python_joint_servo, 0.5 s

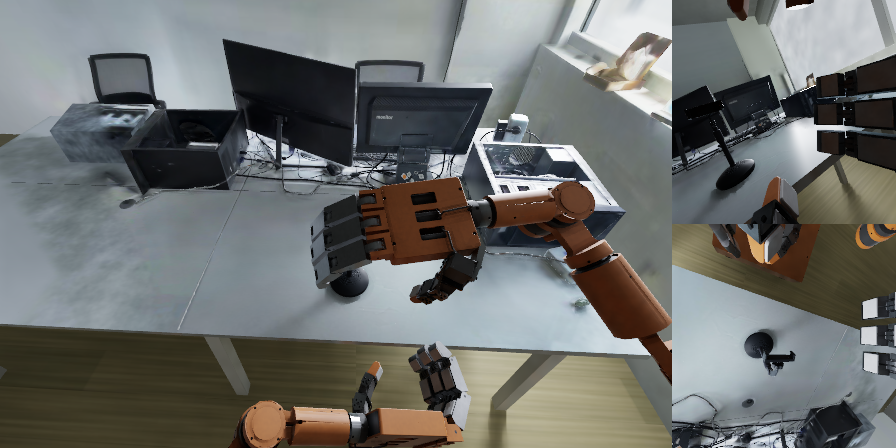R joints 151 -66 -128 -77 125 71 -83, 436 -100 302, 23 -14 -96, -70 -71 -7, 114, tips -129 -30 147, -226 -162 111, -204 -195 108, -176 -221 95. L joints -76 -105 -59 85 -51 -53 2, 371 -120 86, 98 18 -1, 17 -89 42, 61, tips -134 57 131, -155 126 130, -129 152 129, -104 177 117. Torso joints 599. Base. Camera 82 2 764, 73 0 -68, 0 -100 1
right.servo_j([2.629, -1.158, -2.233, -1.336, 2.181, 1.232, -1.443])
right.gripper.move(0.114)
right.move_thumb(-0.129, -0.030, 0.147)
right.move_index(-0.226, -0.162, 0.111)
right.move_middle(-0.204, -0.195, 0.108)
right.move_ring(-0.176, -0.221, 0.095)
left.servo_j([-1.320, -1.828, -1.036, 1.483, -0.885, -0.931, 0.035])
left.gripper.move(0.061)
left.move_thumb(-0.134, 0.057, 0.131)
left.move_index(-0.155, 0.126, 0.130)
left.move_middle(-0.129, 0.152, 0.129)
left.move_ring(-0.104, 0.177, 0.117)
torso.move(0.599)
base.move(0.000, 0.000, 0.000)

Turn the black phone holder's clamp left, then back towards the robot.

right.move_index(-0.225, -0.162, 0.112)
right.move_middle(-0.203, -0.194, 0.109)
left.move_ring(-0.105, 0.178, 0.117)
base.move(0.023, 0.009, 0.000)
